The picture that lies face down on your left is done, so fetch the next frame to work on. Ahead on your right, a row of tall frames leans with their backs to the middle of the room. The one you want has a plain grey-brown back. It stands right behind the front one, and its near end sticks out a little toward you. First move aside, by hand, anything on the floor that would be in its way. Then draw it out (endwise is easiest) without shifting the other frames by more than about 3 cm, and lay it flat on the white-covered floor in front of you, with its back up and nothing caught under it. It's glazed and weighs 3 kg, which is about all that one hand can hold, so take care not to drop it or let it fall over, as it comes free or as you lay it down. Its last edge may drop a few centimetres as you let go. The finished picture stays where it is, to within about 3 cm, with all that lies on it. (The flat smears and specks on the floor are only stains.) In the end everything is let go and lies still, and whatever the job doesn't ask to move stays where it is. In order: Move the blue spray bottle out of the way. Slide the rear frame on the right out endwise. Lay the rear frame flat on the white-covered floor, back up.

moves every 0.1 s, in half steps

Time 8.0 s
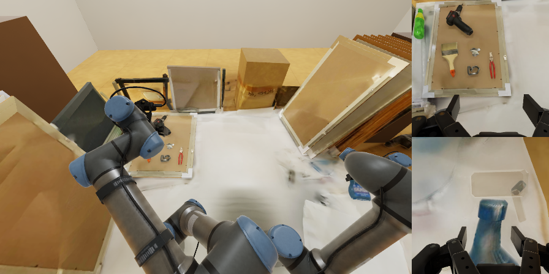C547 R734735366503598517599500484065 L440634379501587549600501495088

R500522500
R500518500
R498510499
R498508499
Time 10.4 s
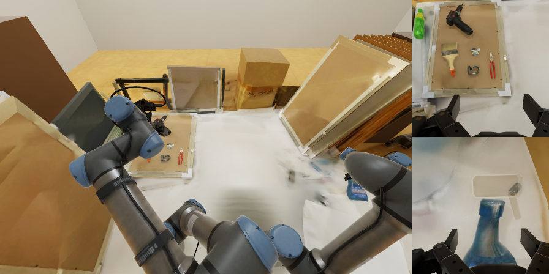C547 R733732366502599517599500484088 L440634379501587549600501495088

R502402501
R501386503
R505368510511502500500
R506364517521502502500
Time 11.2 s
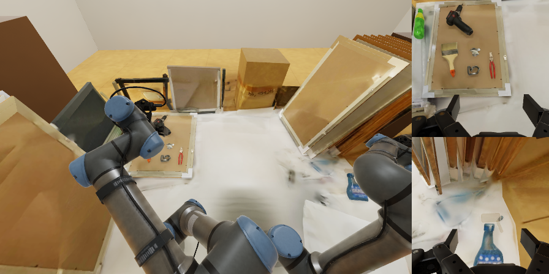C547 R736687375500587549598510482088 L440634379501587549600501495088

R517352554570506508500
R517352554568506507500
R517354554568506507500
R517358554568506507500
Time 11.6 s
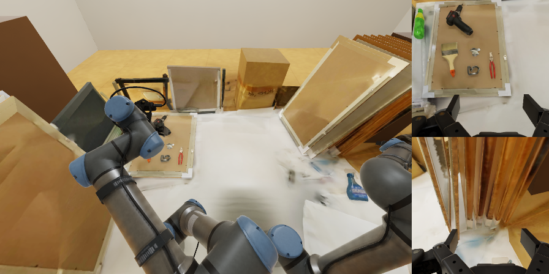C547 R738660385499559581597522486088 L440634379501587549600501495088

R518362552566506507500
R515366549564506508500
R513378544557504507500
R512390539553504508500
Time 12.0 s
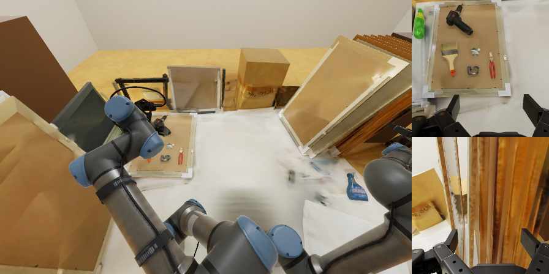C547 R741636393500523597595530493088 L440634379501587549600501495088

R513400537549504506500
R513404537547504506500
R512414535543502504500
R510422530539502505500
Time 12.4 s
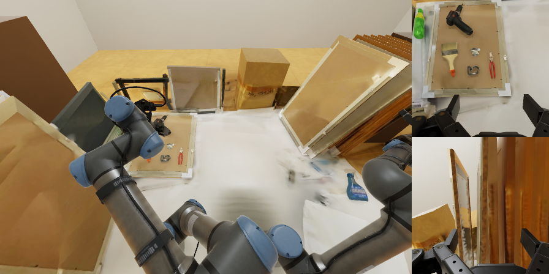C547 R743618399502494600594534500088 L440634379501587549600501495088

R507446520526502504500
R505464515518502503500
R503488508506502502500
R502496505
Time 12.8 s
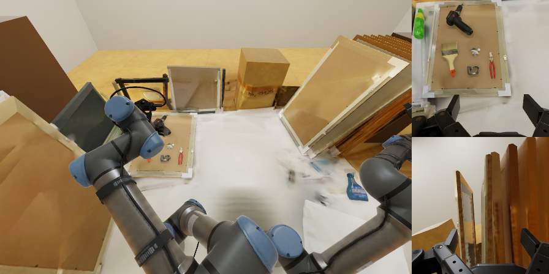C547 R744612402503484599593536503088 L440634379501587549600501495088

R502504501
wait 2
R498504506
R496508511
R490522524501500498489
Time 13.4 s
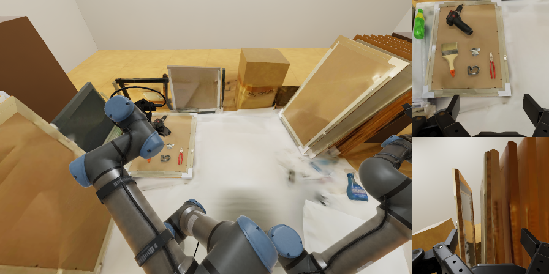C547 R744612403503484599593536503088 L440634379501587549600501495088

R489534534500500500489
R482552551500500500476
R480562561499500502487
R477568570500500500474
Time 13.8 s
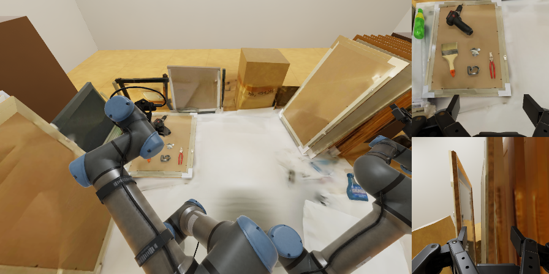C547 R741619410503484599593536503064 L440634379501587549600501495088

R477566568500500500486
R483548566500500500478
R489532560499500502491
R497514546500500500489
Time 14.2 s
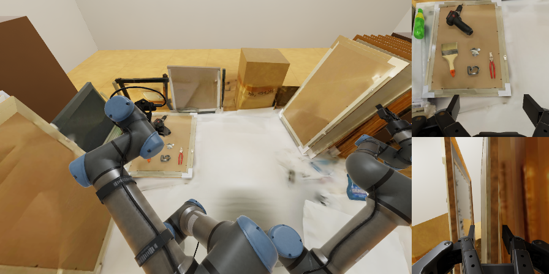C547 R737628423503484599593536503041 L440634379501587549600501495088

R498508532
R500502515500500500460
R502502507499500502461
R501502503499500502463
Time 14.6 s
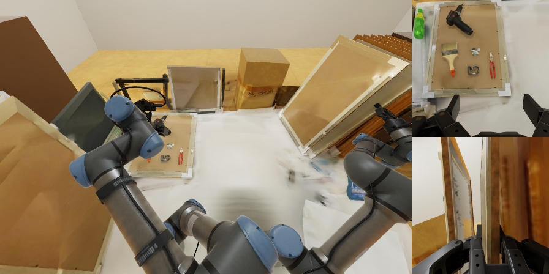C547 R737629426503484599593536503019 L440634379501587549600501495088

R502500501500500500478
R499500502500500500484
R499500502500500500484
R499500502500500500484
hold
R500496504
R500494506
R502490507
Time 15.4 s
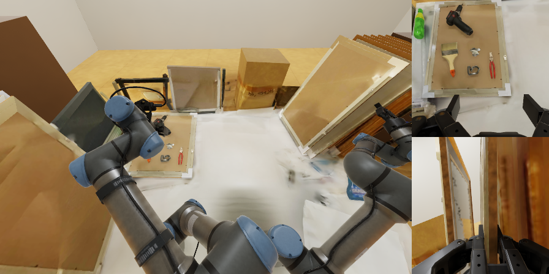C547 R738628426503484599593537503017 L440634379501587549600501495088

R500488506498500499490
R500488494
R497490481
R496488466
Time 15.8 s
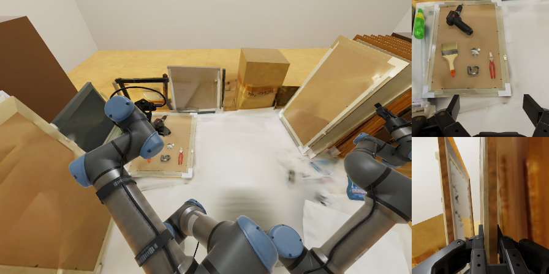C547 R738628425503486599593537502017 L440634379501587549600501495088

R496484460
R499482452501502496490
R499482448
R502480441500502496490
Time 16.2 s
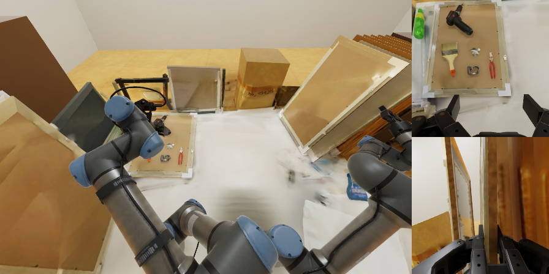C547 R737628419503486599593537502017 L440634379501587549600501495088

R501480436
R504480435499500497490
R504480435
R504480435499498497490
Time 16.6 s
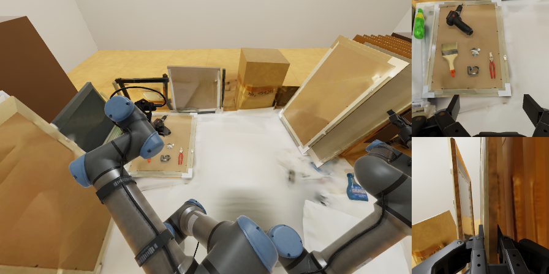C547 R738626407503487599593536502017 L440634379501587549600501495088

R504482435
R505484433
R503488432
R502488430
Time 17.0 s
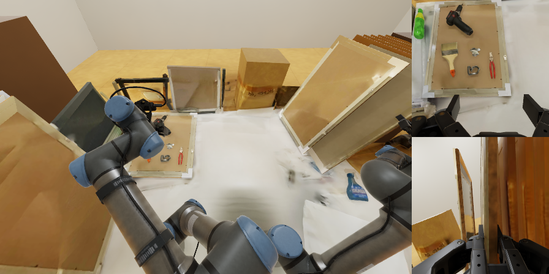C547 R739625395502488599593536502017 L440634379501587549600501495088

R502488430
R504488429
R503490428501500496490
R501490427
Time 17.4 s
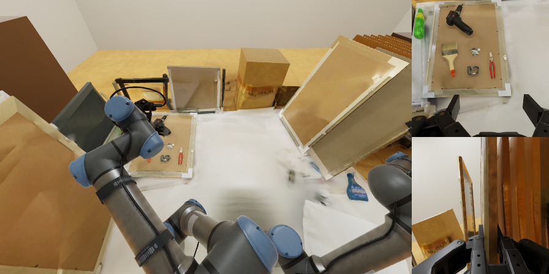C547 R740625383502488599594535502017 L440634379501587549600501495088

R496490428500502496490
R493490426501504498490
R489490425501506498490
R485490423501506498490
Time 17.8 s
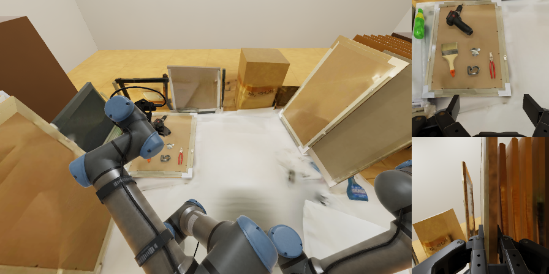C547 R739625370504488599594535501017 L440634379501587549600501495088

R481490422499506497490
R478490420501506496490
R476490420501508496490
R473492421501508498490
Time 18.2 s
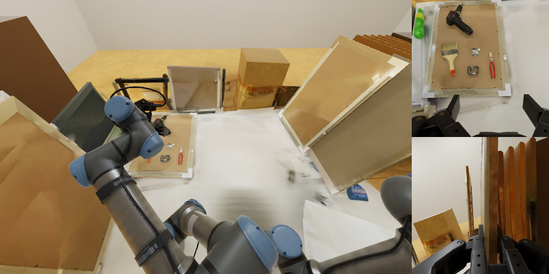C547 R735624356508488599594534497017 L440634379501587549600501495088

R469492419501508498490
R469494421501508498490
R468494423501510498490
R474496440500508500490
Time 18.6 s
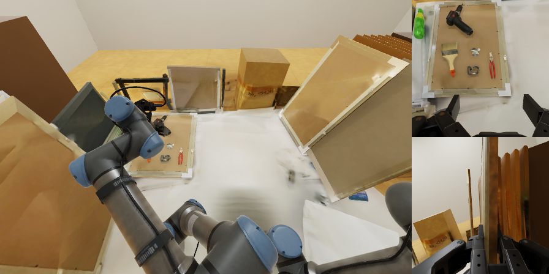C547 R730624343513488598594534492017 L440634379501587549600501495088

R479496455503506499490
R485498468
R485498468503504499490
R487506478
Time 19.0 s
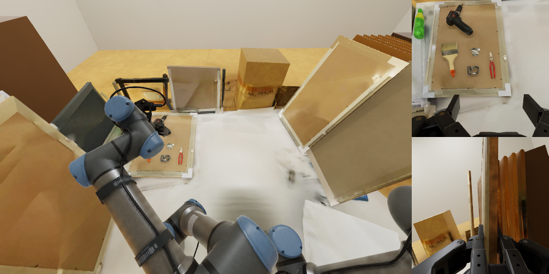C547 R727625336515487598593534491017 L440634379501587549600501495088

R489512489
R494510498501502498534
R496508500500500500534
R502494501500500500534
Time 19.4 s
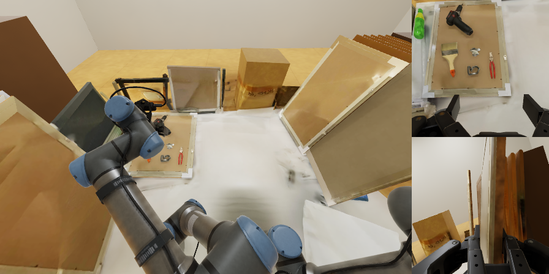C547 R726627336516486598593534490033 L440634379501587549600501495088

R506482502500500500524
R519456501501500498513
R526438499
R535416499503500499500
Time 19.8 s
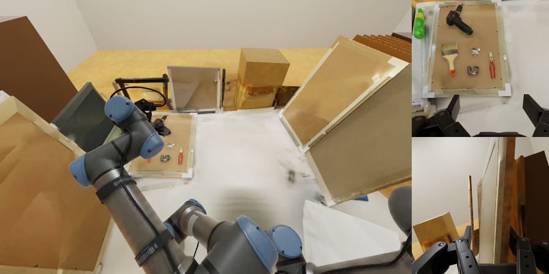C547 R728620336515486598594533490052 L440634379501587549600501495088

R540412496504502501500
R540410496
R537422498
R526446499
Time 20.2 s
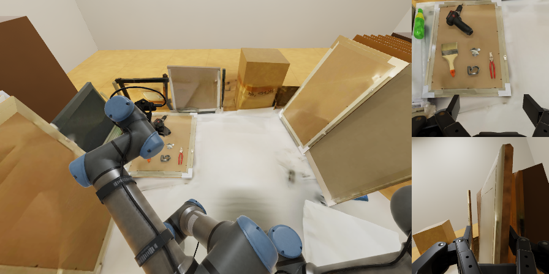C547 R735605335516484597594534490052 L440634379501587549600501495088

R517466500502500501500
R509488499
R505496498
hold
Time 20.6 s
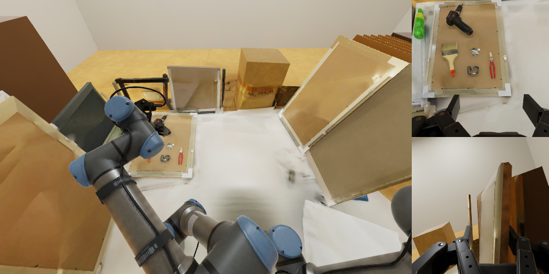C547 R737600335516484597593534490052 L440634379501587549600501495088

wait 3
R505502504
R508500507501498503500
R513500511500496506483
R516498515501494509483
R514500514500496506477
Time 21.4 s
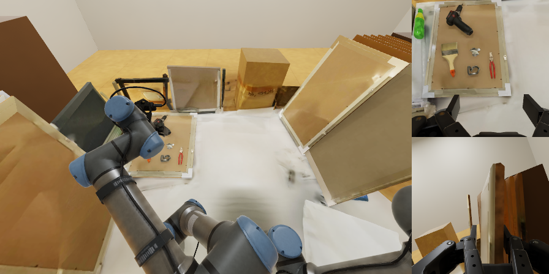C547 R739600336515484598593537492036 L440634379501587549600501495088

R510500513500496504492
R504500506499498502466
R503500503499498502471
R500498500500500500473
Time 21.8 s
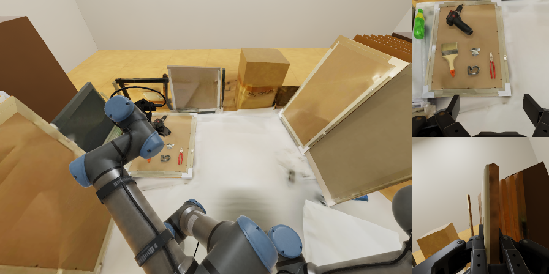C547 R740600338514484598592539493017 L440634379501587549600501495088

R499496502500500500484
R500494504500500500484
R500492506500500500484
R498488510
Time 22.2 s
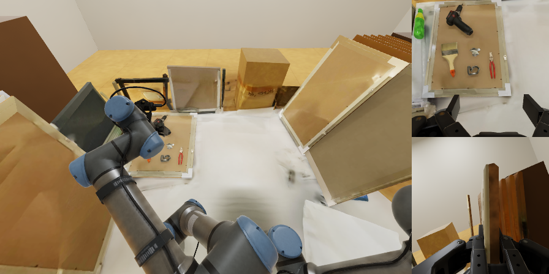C547 R740600338514484598592539493017 L440634379501587549600501495088

R497486512
R497480518497500497490
R496476520
R495470519495498496490
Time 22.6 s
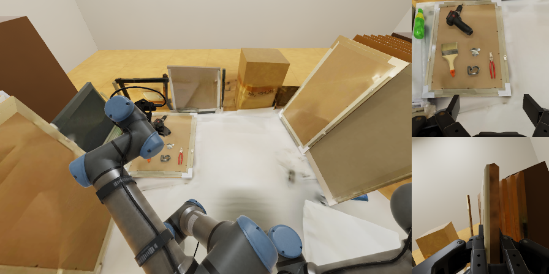C547 R741598341513486598592538493017 L440634379501587549600501495088

R493466517494498498490
R492460514493498497490
R489458513493500495490
R489460513493500495490
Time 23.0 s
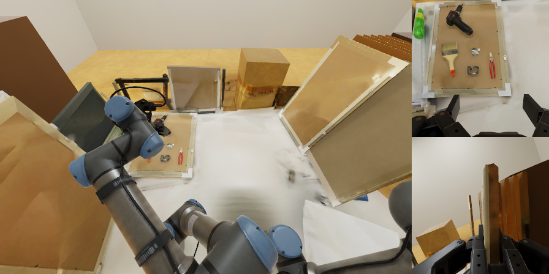C547 R740593343512490599592538492017 L440634379501587549600501495088

R489460513493502495490
R489460513493502495490
R489460513493502495490
R486460514493500495490
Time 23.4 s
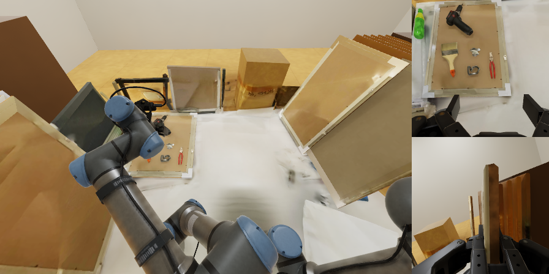C547 R739587346513494599593535490017 L440634379501587549600501495088

R486460514493500495490
R484462513493500495490
R483462515493502495490
R482462514491502494490
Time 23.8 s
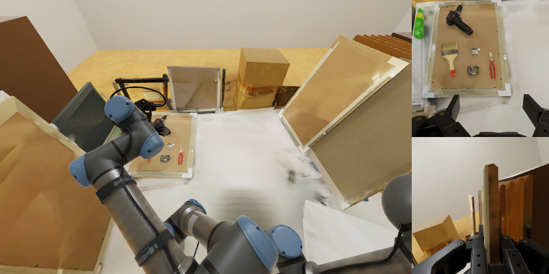C547 R737582349513498599594533489017 L440634379501587549600501495088

R479462515491502494490
R478464513492504493490
R473464513493504495490
R468466511493506495490
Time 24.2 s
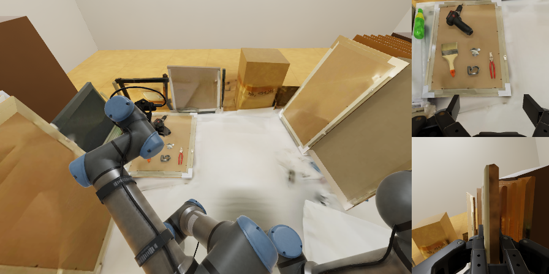C547 R734577352515504599594530484017 L440634379501587549600501495088

R462464509493506495490
R451470500494510493490
R441470492496514494490
R423480472498520495490
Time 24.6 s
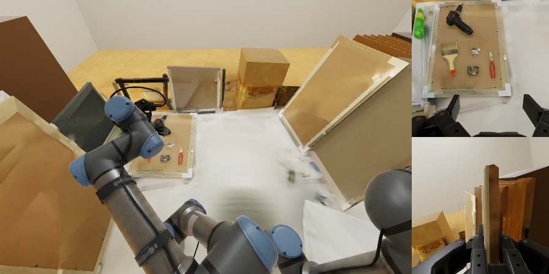C547 R726573351522507597593528477017 L440634379501587549600501495088

R415486458500524494490
R410498439504526495490
R412502433506526496490
R424504431505522498490
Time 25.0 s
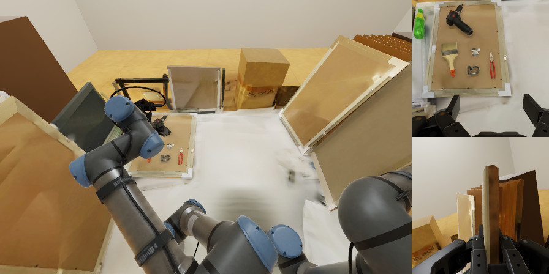C547 R711575341537505593589527463017 L440634379501587549600501495088

R435502436504518495490
R448498441504514495490
R453498445504512495490
R454494448501508496490
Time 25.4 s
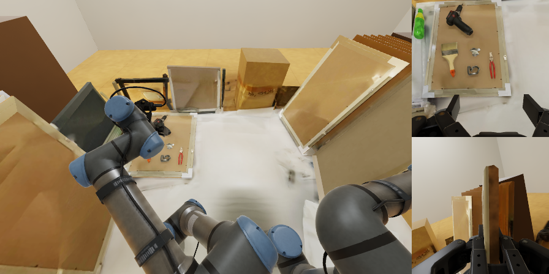C547 R703576331545503589586527456017 L440634379501587549600501495088

R451494449502506494490
R446490451501502492490
R444490457500500489490
R439480474496492483490
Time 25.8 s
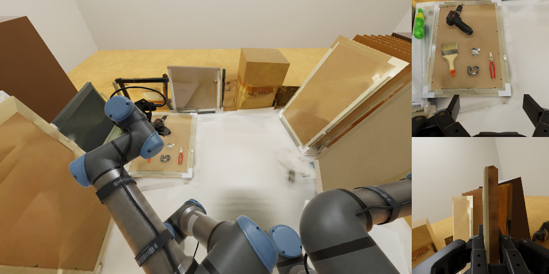C547 R694575323546501589586524455017 L440634379501587549600501495088

R436476492493484480490
R434468519488472476490
R435462535485466473490
R431452565479460470490
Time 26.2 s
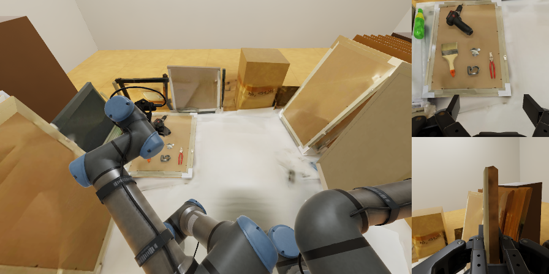C547 R683571327531503595595508469017 L440634379501587549600501495088

R435450584478456470490
R439450607476458473490
R445452612476464478490
R451460618476474484490
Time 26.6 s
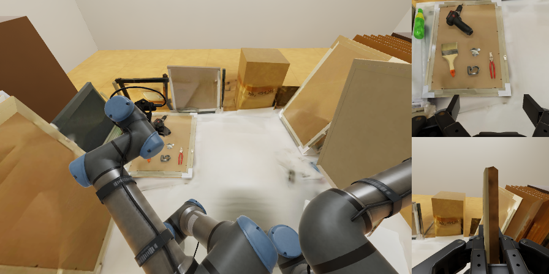C547 R674563345508515599599491493017 L440634379501587549600501495088

R454462617477480487490
R451468618479484487490
R449472620479486487490
R441480617479486487490
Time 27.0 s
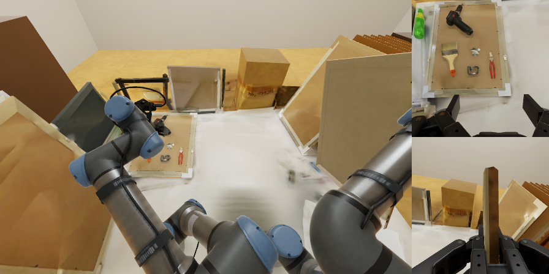C547 R666559367500529596599484505017 L440634379501587549600501495088

R436484614479488487490
R427490609481486488490
R422494607481486488490
R414500599482484486490
